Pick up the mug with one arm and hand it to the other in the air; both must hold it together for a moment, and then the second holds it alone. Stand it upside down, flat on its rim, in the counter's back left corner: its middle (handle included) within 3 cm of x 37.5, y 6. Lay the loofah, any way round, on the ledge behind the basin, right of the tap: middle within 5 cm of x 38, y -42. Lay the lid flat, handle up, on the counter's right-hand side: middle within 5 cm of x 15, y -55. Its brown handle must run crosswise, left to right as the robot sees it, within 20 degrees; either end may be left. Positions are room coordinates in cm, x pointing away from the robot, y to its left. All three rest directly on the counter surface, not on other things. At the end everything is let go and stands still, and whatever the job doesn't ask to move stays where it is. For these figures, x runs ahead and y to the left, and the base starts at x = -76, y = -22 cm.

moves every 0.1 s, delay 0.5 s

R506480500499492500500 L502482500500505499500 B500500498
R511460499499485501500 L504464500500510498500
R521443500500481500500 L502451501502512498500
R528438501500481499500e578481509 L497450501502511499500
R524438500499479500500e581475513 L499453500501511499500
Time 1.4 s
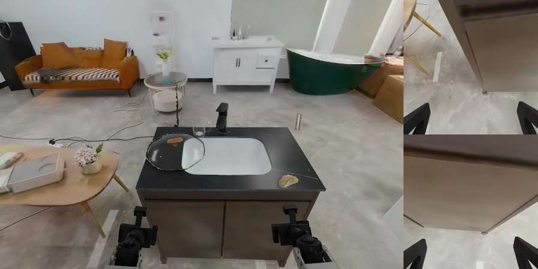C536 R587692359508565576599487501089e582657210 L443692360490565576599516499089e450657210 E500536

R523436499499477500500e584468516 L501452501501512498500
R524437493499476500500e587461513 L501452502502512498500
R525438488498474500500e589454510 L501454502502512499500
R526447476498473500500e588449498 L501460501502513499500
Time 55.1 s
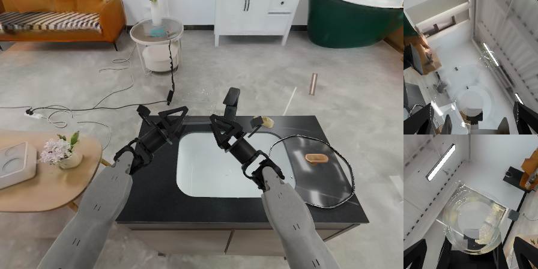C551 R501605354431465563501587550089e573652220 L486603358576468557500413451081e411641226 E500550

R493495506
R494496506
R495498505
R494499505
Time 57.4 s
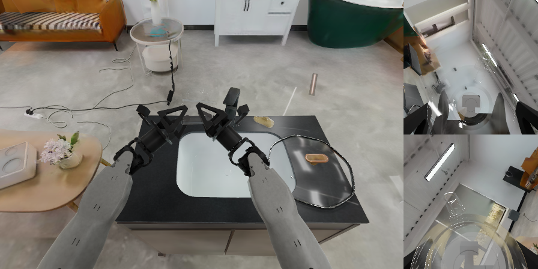C551 R494601361431464563501587550075e566651229 L486602358576468556499413451088e411641226 E500550

R505497503 L480515486
R501495499 L475514485
R498494496 L468516482
R498495497 L482521487496500503500e492495479
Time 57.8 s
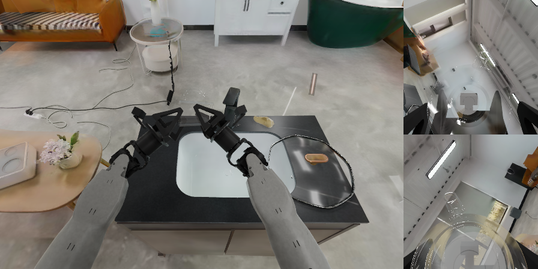C551 R492601360429465561500587550075e566651229 L481602355575466556498414449090e409641222 E500550

R494500503501499495490 L479516491496500503500e493496483
R489505508500499490490 L472512492
R486507512500500487490 L465511491
R493503509501500492490 L478514493497499501500
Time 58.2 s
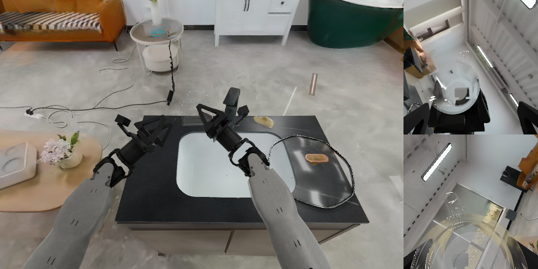C551 R494603362431466564502587549075e567651229 L470604348575463555497415448090e403638214 E500550

R493504509501500492490 L477515494497499502500
R490508510500500490490 L471512492
R488510512499500487490 L464513490
R493503509500500492490 L475515494497500502500
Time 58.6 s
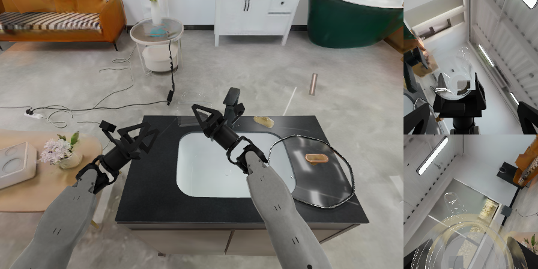C551 R490604363428472563509587549075e567651231 L461605345575464555498415448090e399635209 E500550

R493502509501501492490 L476513494497500502500
R490506510500501489490 L471512493497500501500
R487510513500500487490 L463512491
R493503510501500492490 L476515494497499502500
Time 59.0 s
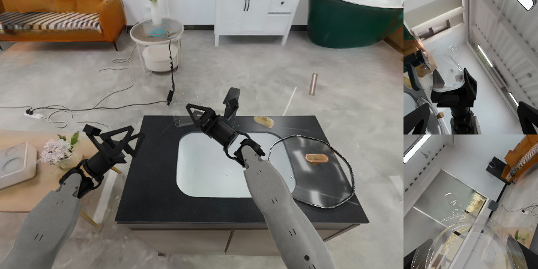C551 R487607366424482563520585549075e569649237 L450605342575464556498415448090e394632204 E500550

R492504513500500489490 L490513497497500502500e486487495
R487510516500501484490 L499510499e488489499
R482512520500501480490 L501509500
R482509521501500481490 L499508500
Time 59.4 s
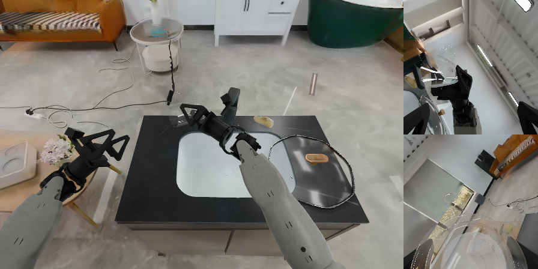C551 R483610369423492563532581549075e570648242 L439606339575464555498415448090e389628201 E500550

R481506520501500482490 L499508500
R482507521501501482490e488485530 L499509500
R482507521501501481490 L500506500e494494499
R480508520500500481490 L500504500e493493499
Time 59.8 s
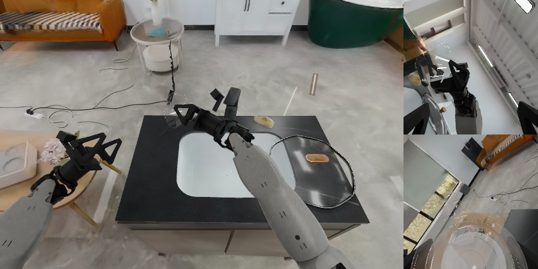C551 R478614374423508563547574549075e570645250 L434607338575465556498414449090e385624200 E500550

R480506520501500481490 L500503500
R480505521501501482490
R481506522501501481490e490473536
R481507522501501481490e491470538
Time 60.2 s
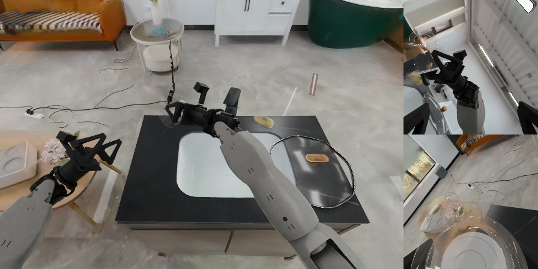C551 R471620381427528563565558549075e567640261 L434608338575466556498414449090e384623200 E500550

R482508523501500480490
R484509527502502480490
R482513526502502482490
R478517522501501485490e478466529
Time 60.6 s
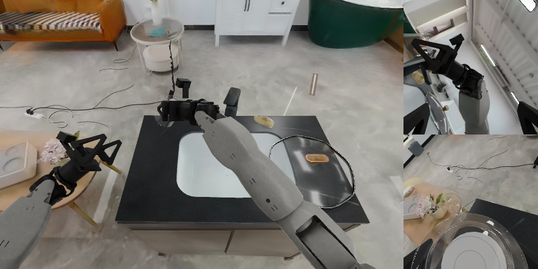C551 R463626388439548563579537548075e561631274 L434609338576467556499413450090e383622200 E500550

R480517517500500488490e484468526 Le496495500
R489515519501501489490 Le495495500
R496512522503503491490
R495512516503502493490
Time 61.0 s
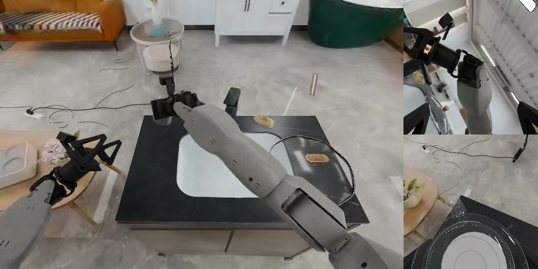C551 R457631395452561562586518548075e556622284 L434609338576467556499413450090e383622200 E500550

R494511508501501495490e493485509
R496510503e499488508
R502504507
R507502511503502499490
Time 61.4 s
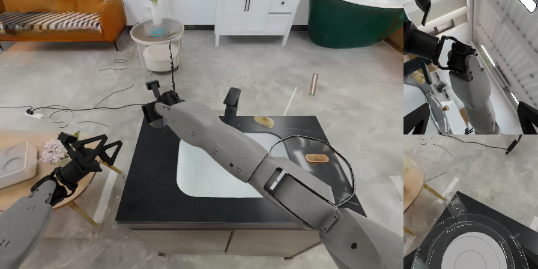C551 R450640400461569561587505549075e549612292 L434609338576467556499413451090e382621200 E500550

R506506507502502499490
R504507504
R503508503e504494505
R503508503e504493506
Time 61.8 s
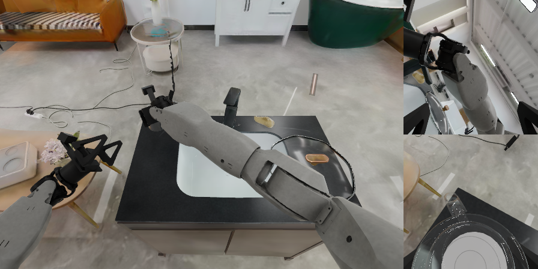C551 R446647401464571560586501550075e546608294 L434609338576467556499413450090e382621200 E500550

R505503506
R507496510503502498490
R505497507502501498490
R505498505
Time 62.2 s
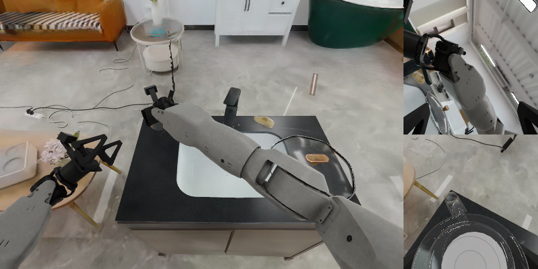C551 R447649402465570562587501549075e546608295 L434609338576467556499413450090e382621200 E500550

R505498505
R505498505
R504498505
R503498504
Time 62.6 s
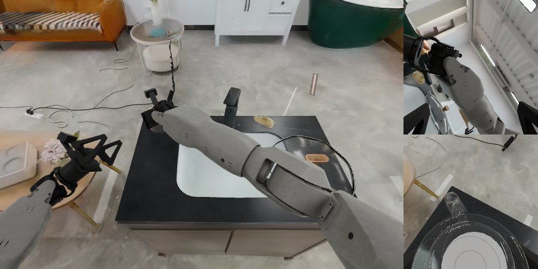C551 R447651402465571561587501549075e547606296 L434609338576467556499413450090e382621200 E500550

R502499502
hold
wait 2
R499501502
R498503502
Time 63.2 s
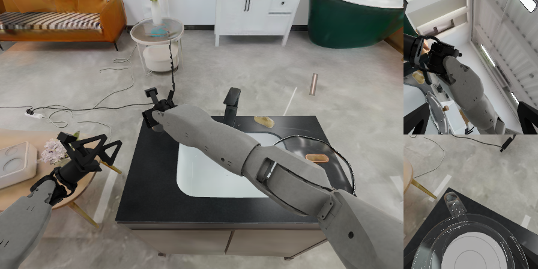C551 R448651403466570562587499549075e547606296 L434609338576467556499413450090e382621200 E500550

R496503503
R493503501
R493502500
R494501498e500494504
R496502499e502494504
R499501501
R502502502
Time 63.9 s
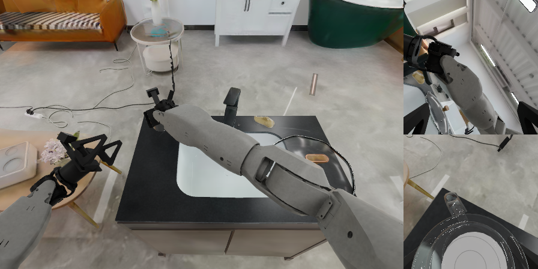C551 R449652405467571563588498548075e546605296 L434609338576467556499413450090e382621200 E500550

R501505500
R499503499
R500503499
R499503498
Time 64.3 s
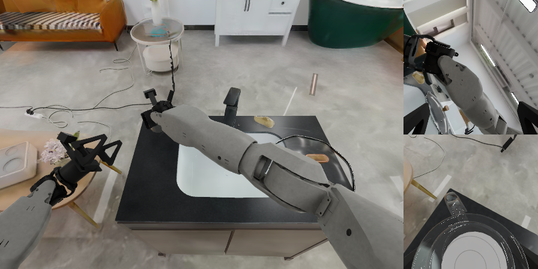C551 R446653404466570562587499549075e545604297 L434609338576467556499413450090e382621200 E500550

R499503498
R499503498
R499503498
R500503498
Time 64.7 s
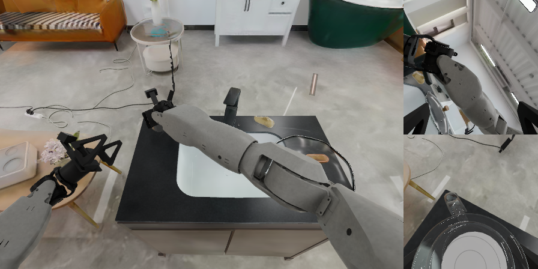C551 R447653405466570563587499548075e545604297 L434609338576467556499413450090e382621200 E500550

R500502499
R500502499
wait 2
R500501499500500500516
R500500499500500500516
R500500500500500500515
hold
R507488488
R513475477
R515470471
R523474475e541506501
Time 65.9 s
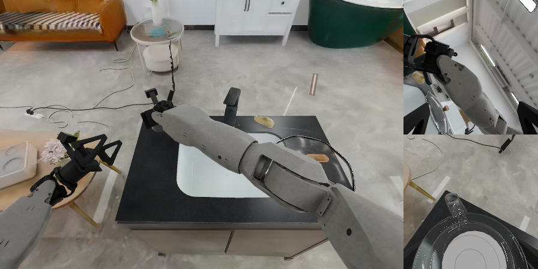C551 R447653405466570563587499548087e546604297 L434609338576467556499413450090e382621200 E500550

R523475475e539503501
R521472474
R514480487
R506494495
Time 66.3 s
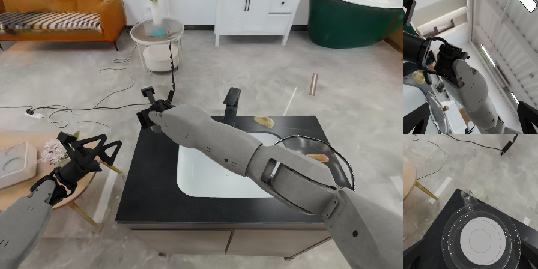C551 R447645398465569563587499549089e551606297 L434609338576467556499413450090e382621200 E500550

R504505499
R502504499
R502503500
R502502500
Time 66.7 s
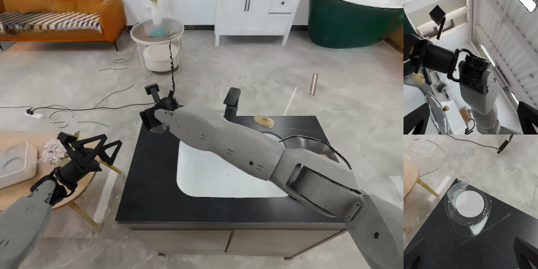C551 R454635389466569564587499549089e563608296 L434609338576467556499413450090e382621200 E500550

R502501500
hold
hold
hold
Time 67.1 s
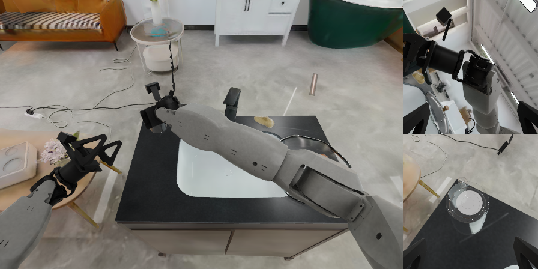C551 R455634388465569564587499549089e565609296 L434609338576467556499413450090e382621200 E500550

hold
hold
hold
hold
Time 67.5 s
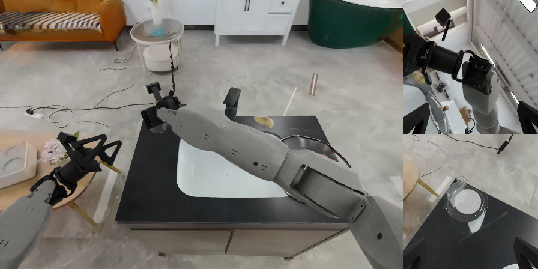C551 R455634388466569563587499549089e565609296 L434609338576467556499413450090e382621200 E500550

hold
hold
hold
hold
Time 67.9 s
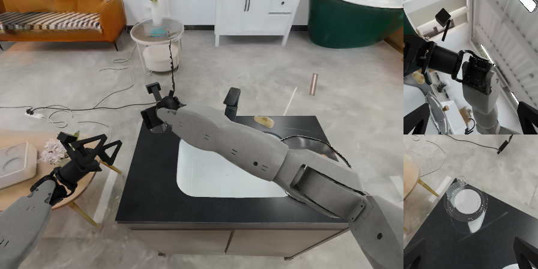C551 R455634388466569563587499549089e565609296 L434609338576467556499413450090e382621200 E500550

hold
hold
hold
hold
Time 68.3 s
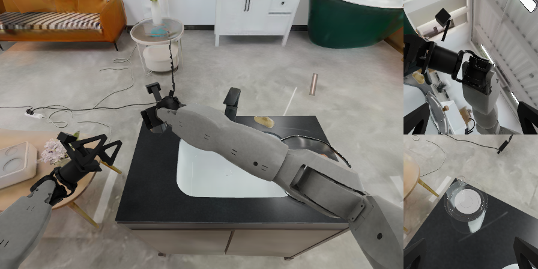C551 R455634388466569563587499549089e565609296 L434609338576467556499413450090e382621200 E500550

done
